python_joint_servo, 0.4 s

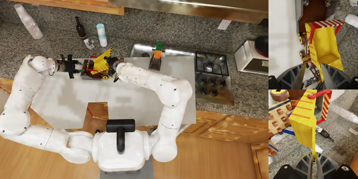R joints -122 82 128 -101 30 11 5, 582 93 256, 74 45 -50, 3 72 69, 5. L joints -73 -36 77 -84 117 12 57, 513 269 255, 47 -53 -70, 85 7 52, 27. Camera -117 -39 1085, 48 -3 -88, -3 -100 2
right.servo_j([-2.136, 1.429, 2.231, -1.756, 0.527, 0.186, 0.093])
right.gripper.move(0.005)
left.servo_j([-1.277, -0.620, 1.339, -1.460, 2.041, 0.216, 1.000])
left.gripper.move(0.027)

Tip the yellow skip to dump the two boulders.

right.servo_j([-2.149, 1.381, 2.213, -1.803, 0.518, 0.210, 0.028])
right.gripper.move(0.000)
left.gripper.move(0.028)
